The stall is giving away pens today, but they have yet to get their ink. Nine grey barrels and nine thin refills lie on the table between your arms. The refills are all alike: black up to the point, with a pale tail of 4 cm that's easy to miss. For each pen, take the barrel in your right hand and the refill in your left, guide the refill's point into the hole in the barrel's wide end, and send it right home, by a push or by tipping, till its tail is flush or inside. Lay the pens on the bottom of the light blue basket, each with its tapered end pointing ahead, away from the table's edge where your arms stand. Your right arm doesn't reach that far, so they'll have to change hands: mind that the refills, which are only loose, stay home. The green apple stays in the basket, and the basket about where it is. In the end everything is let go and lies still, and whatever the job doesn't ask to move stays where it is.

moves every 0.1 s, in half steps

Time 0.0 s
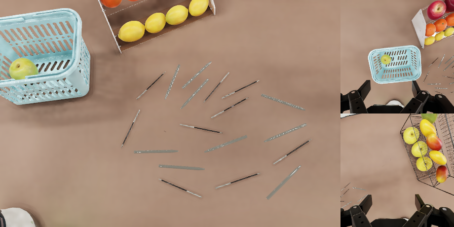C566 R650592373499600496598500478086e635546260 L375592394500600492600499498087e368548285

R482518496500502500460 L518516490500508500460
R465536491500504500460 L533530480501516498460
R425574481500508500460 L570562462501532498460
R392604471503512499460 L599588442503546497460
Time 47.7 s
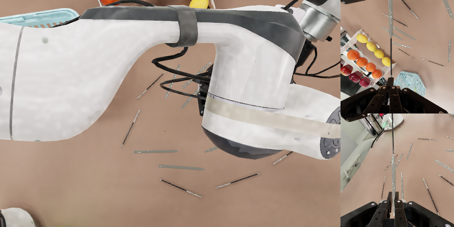C566 R531681333447565445468545583008e618564289 L495652334452565559462545419002e419565277

hold
hold
hold
R504500500
R504500500
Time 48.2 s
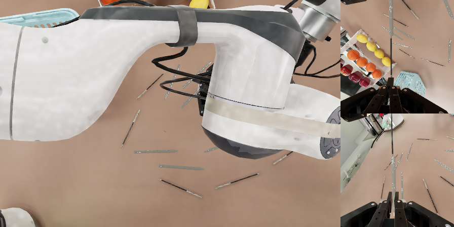C566 R531681333447564445468545583008e618564290 L495652334452565559462545419002e419565277

R504500500
hold
hold
hold
hold
R502498501
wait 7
R498496499
R494492499
R494492499
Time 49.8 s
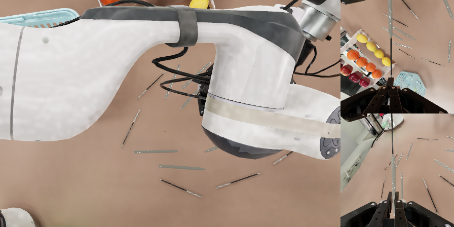C566 R531681333448565445468545583008e618564290 L495652334452565559462545419002e419565277

R494494499
R496496498
R496496498
R496498498
R496498498
R496498498
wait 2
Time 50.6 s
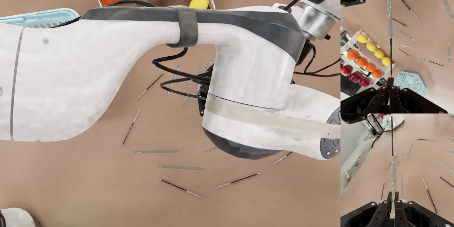C566 R531680333448565445468545583008e618564290 L495652334452565559462545419002e419565277

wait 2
R496496498
R490492498
R481486498
R474480499
R467476500
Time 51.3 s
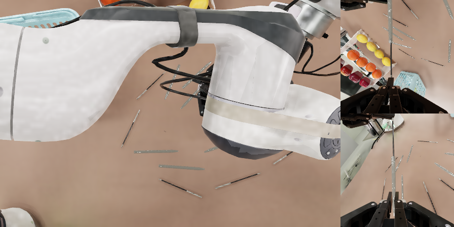C566 R528678333448565445468545583008e618564289 L495652334452565559462545419002e419565277

R462472501
R460470502
R460470502
R462472502
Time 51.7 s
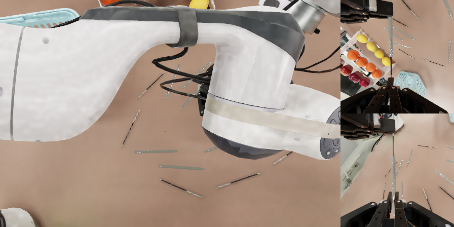C566 R523674333448565445468545584008e616563288 L495652334452565559462545419002e419565277

R464472501
R466474502 L500500500500500500523
R466476502 L500500500500500500523
R464472501 L500500500500500500521
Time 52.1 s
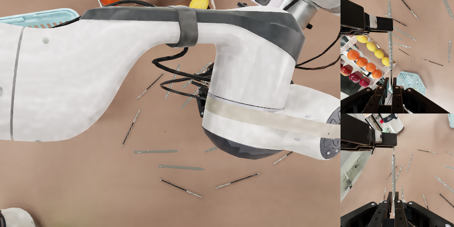C566 R518670333448565445468545584008e615563288 L495652334452565559462545419018e419565277

R461470500 L500500500500500500512
R458468501
R458466501
R462470502
